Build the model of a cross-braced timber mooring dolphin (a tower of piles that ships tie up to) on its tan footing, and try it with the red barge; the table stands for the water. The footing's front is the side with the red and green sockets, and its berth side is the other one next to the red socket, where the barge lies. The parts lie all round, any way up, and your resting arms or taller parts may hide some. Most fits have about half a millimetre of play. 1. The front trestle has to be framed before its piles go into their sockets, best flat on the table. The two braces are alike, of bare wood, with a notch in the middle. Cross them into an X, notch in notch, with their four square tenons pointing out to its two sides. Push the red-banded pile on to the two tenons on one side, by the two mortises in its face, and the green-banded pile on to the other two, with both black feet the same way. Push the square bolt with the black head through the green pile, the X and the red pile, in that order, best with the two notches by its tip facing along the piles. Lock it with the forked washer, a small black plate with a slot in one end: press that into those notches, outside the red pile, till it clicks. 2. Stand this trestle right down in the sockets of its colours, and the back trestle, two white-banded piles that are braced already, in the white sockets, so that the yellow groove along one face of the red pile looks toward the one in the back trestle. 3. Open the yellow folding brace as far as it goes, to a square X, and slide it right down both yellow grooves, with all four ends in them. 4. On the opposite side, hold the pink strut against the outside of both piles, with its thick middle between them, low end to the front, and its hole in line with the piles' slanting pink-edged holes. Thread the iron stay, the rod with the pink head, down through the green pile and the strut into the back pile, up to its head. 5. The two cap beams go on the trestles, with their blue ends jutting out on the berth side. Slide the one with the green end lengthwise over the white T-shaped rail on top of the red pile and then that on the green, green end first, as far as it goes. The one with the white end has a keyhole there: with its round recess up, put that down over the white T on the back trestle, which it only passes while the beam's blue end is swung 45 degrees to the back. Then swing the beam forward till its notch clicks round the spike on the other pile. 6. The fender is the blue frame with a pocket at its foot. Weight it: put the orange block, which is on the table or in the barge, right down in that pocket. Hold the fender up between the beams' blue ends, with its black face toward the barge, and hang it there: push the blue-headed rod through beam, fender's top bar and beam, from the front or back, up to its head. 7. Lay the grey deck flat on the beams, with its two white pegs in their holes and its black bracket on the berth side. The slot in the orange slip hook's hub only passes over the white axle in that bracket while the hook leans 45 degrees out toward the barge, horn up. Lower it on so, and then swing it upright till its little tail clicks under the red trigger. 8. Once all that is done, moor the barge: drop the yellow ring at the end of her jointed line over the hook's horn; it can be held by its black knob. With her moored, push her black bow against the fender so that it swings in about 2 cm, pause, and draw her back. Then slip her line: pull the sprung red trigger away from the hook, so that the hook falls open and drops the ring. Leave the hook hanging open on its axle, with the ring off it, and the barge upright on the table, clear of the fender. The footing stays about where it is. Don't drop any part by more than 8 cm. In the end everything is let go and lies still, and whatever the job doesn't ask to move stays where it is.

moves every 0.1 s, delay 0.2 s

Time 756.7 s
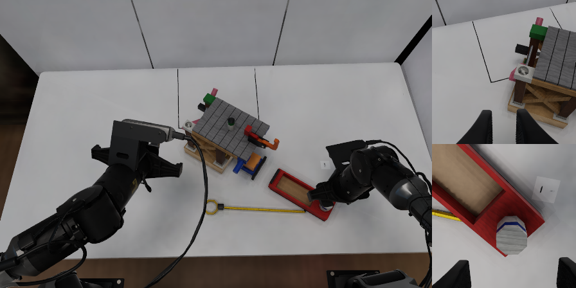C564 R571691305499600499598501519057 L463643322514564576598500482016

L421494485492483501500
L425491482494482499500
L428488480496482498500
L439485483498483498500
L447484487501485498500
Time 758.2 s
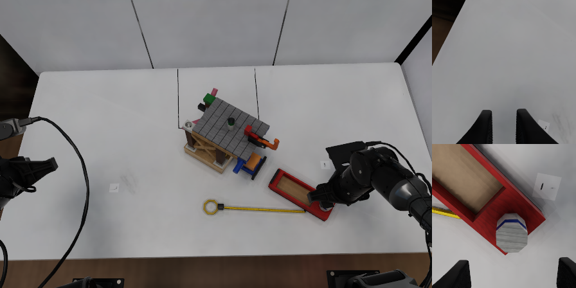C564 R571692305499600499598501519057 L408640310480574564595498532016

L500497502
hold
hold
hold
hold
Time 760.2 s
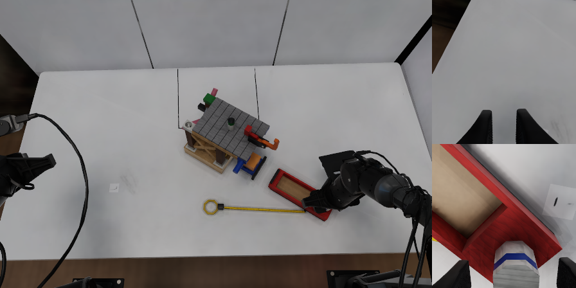C564 R571706305499600499598501519057 L408638311479573566595498532016

hold
hold
hold
R501501499500501499460
R501500500500501499460
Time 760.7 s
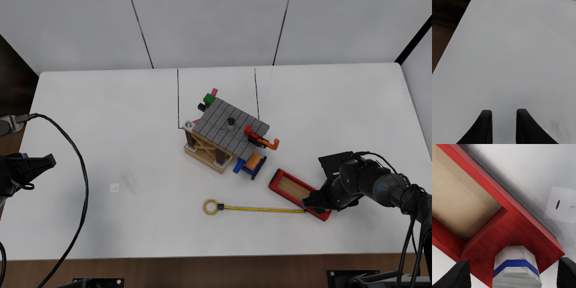C564 R571706305499600499598501519057 L408638311479573566595498532016

R500500500500500499460
R500500500500499499474
R500500500500500499474
R501500500500500500474
hold
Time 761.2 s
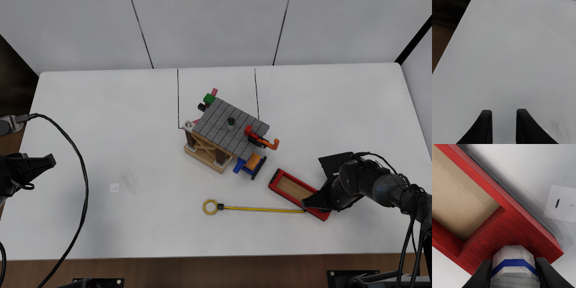C564 R571707305499600499598501518027 L408638311479573566595498532016

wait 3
R496500504
R493499509
R490499512
R489499514
R489499514
R492499511
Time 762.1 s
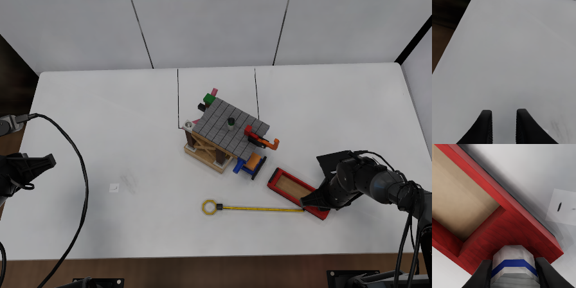C564 R570707306500600498598501518027 L408638311479573566595498532016

R492499512
R491499512
R490499513
R490499513
R492498511
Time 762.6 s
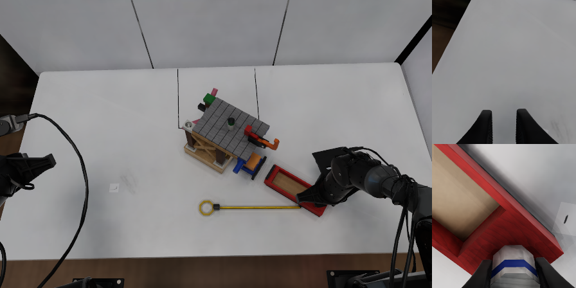C564 R568707309500600497598500519027 L408638311479573566595498532016

R493499509
R495499508
R495499508
R495499508
R495499508
R495499507
R495498507
R496498505501501501490
R498497503500500500490
R496497505
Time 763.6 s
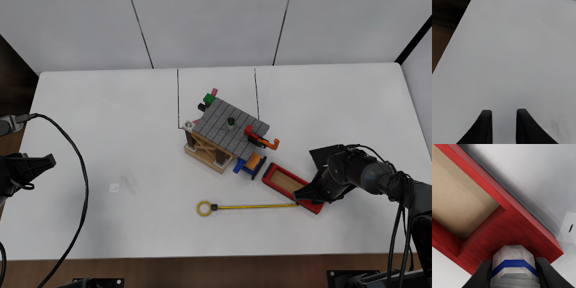C564 R567707310500600497598500519027 L408638311479573566595498532016

R495497507
R496497506
R497497504
R498497502
R498497502
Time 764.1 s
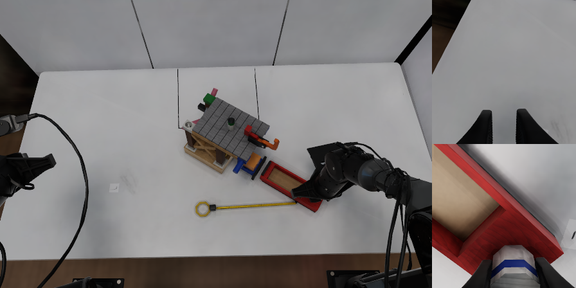C564 R566707311500600497598500519027 L408638311479573566595498532016

R499497502
R499497502
R499498502
R499498502
hold
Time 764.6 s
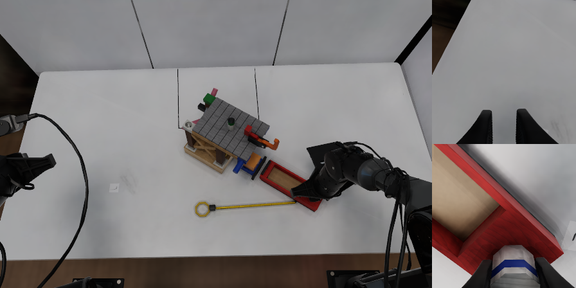C564 R565706312500600497598500519027 L408638311479573566595498532016

hold
hold
R500499500500500500520
R500499500500500500520
R500499500500500500516
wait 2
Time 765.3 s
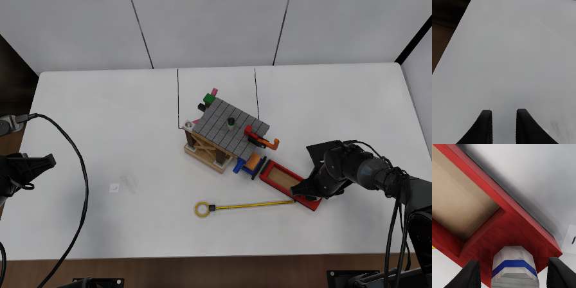C564 R565706312500600498598500519045 L408638311479573566595498532015

hold
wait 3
R500494499
R500486499
R500480500
R499477501
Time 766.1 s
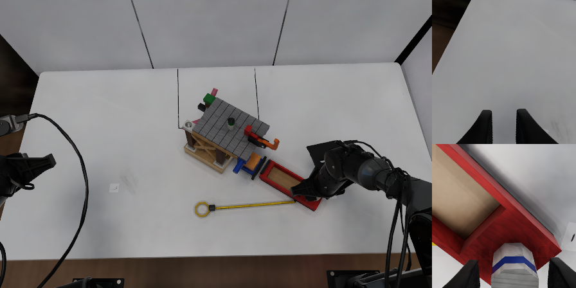C564 R565704312500600497598500519045 L408638311479573566595498532015

R495472505502498501500
R492467508505496502500
R483458514509492504500
R477452518513489505500
R467443519516484506500
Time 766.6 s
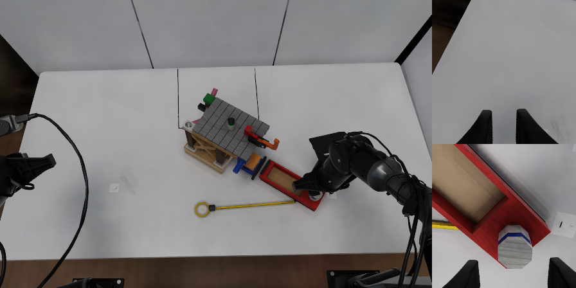C564 R563692314499600502597500522045 L408638311479573566595498532015

R461438518517480506500
R453436513516475506500
R449437508515471505500
R441444502514466504500
R436450497512463502500
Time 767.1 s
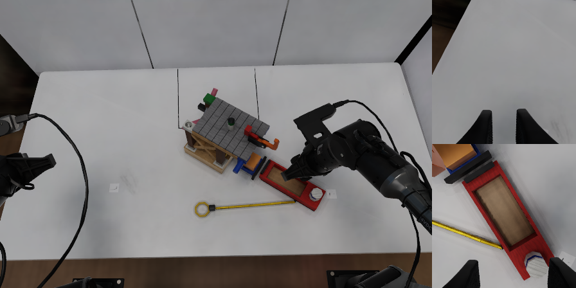C564 R547667320488597523586499550045 L408638311479573566595498532015

R429466492509460499500
R425481489507458496500
R425506485503459492500
R427522483500460490500
R438542483498465487500
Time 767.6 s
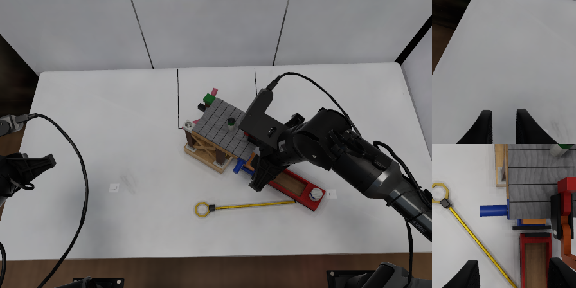C564 R517653316474594523546491588045 L408638311479573566595498532015

R447555484497469486500
R462566485495475485500
R472571488494480485500
R485568492494485486500
R494563494494489487500
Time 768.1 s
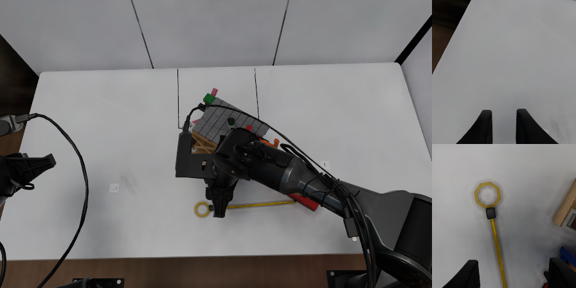C564 R498676307488599507504494600045 L408638311479573566595498532015

R498553498496494491500
R500546501498497495500
R499530502
R500517502
R499508502
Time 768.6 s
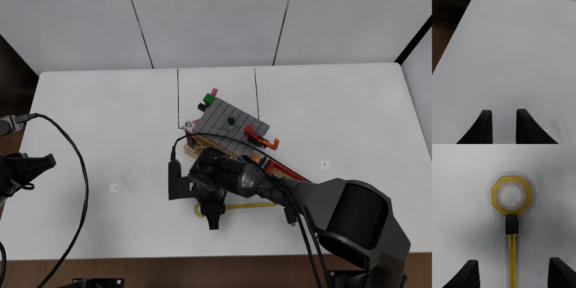C564 R497697305501600500495500600045 L408638311479573566595498532015

R500505502
R500505502
R500505502
R500505501
R501504501
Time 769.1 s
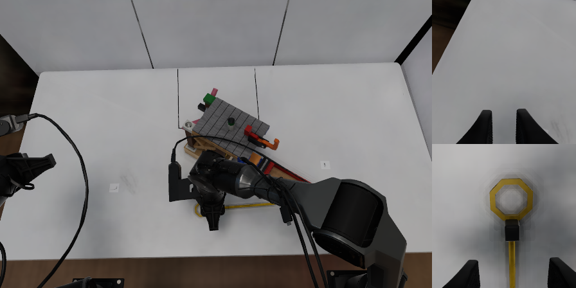C564 R497698305501600500495500600045 L408638311479573566595498532015

R501502500
hold
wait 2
R500510501
R500520502500502500500
R500519502
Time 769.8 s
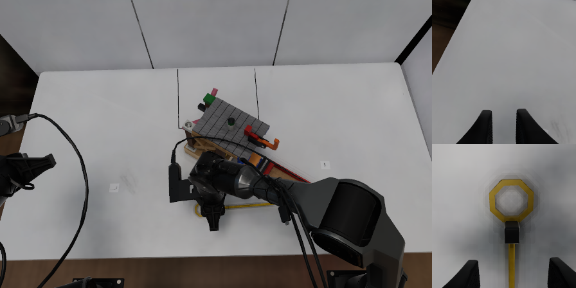C564 R497699305501600500494500600045 L408638311479573566595498532015

R500519501
R500517502
R500517502
R500515502
R500509502
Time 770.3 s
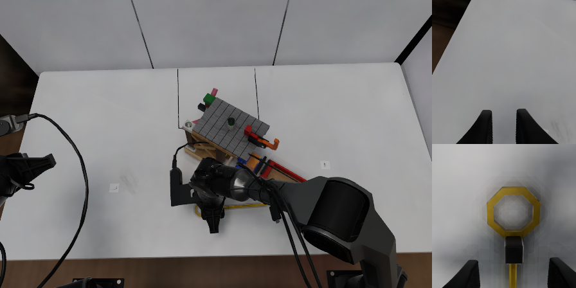C564 R496708305501600500493500600045 L408638311479573566595498532015

R500507502
R500507502
R501509501
R501509501
R501509501
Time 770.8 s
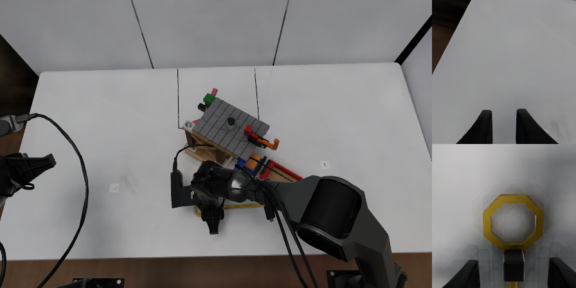C564 R496711305501600500493500600045 L408638311479573566595498532015

R501506502
R501504502
R501502502
hold
hold
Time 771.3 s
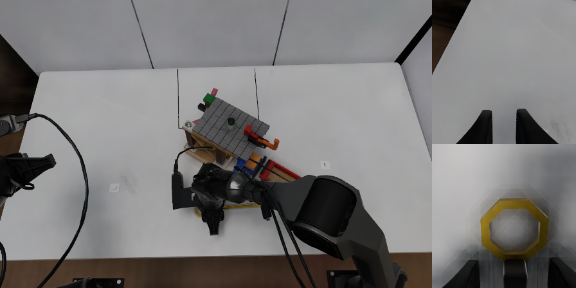C564 R496714305501600500494500600045 L408638311479573566595498532015

hold
hold
R501500500500501500460
R500500500500501500460
R500500500500501500470
R499499500500500501488
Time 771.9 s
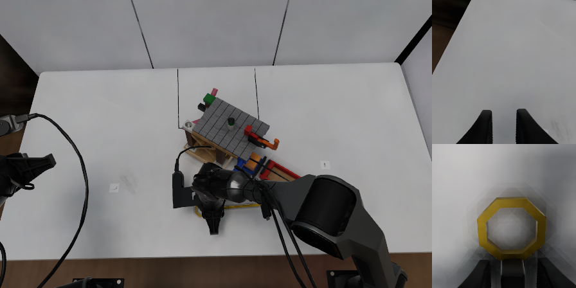C564 R497714305501600500495500600022 L408638311479573566595498532015

R499499500500500501488
R499499500500500500488
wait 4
R502494496500499500490
R504489492499498500490
R507487489499495501490
R509488487499493502490
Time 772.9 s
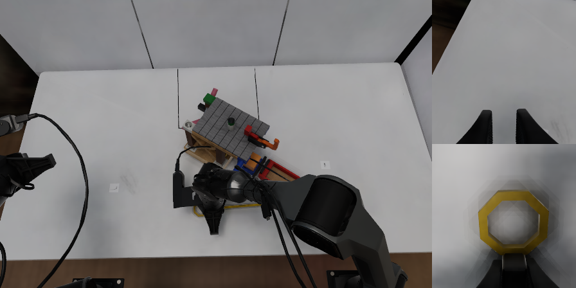C564 R497713305501600500496500600013 L408638311479573566595498532015

R511489484499490503490
R511490482499489503490
R511488478499487504490
R510486474499485505490
R509483471499483506490
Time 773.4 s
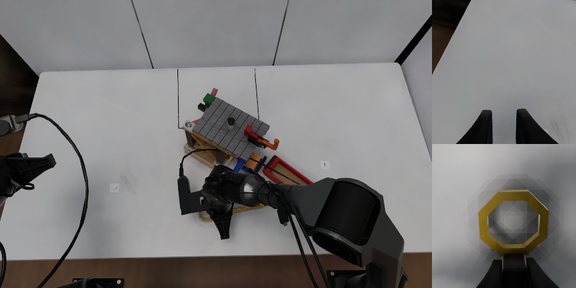C564 R502709300498600499484500599013 L408638311479573566595498532015

R508481471498482507490
R510478474497484509490
R512476478496486510490
R516473487496490510490
R520472495495493511490
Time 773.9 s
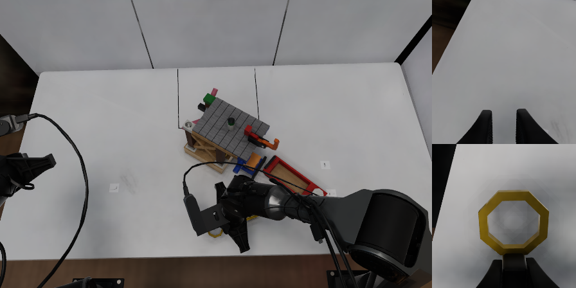C564 R507701290489599495462501593013 L408638311479573566595498532015

R525472503495496510490
R529472507494497510490
R531474509494498509490
R532475510495498509490
R533476510495498510490
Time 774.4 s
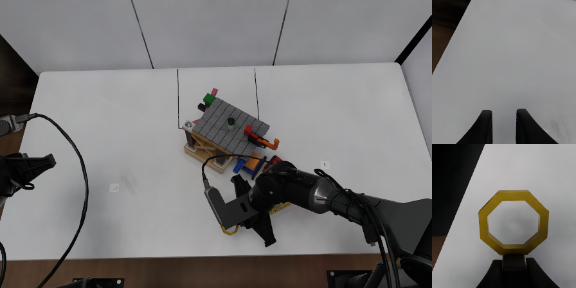C564 R517689293475596489458500591013 L408638311479573566595498532015

R533477509495498510490
R531477509495500510490
R529476509495501509490
R523477510496506509490
R517477512497510509490
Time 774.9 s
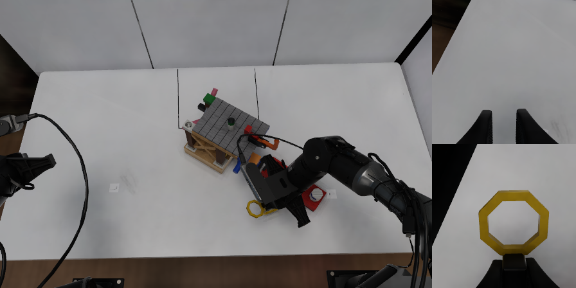C564 R531681300464592484460500592013 L408638311479573566595498532015

R510479513498514508490
R505482512498516507490
R503484510498517506490
R502485510499518506490
R501486509499518506490
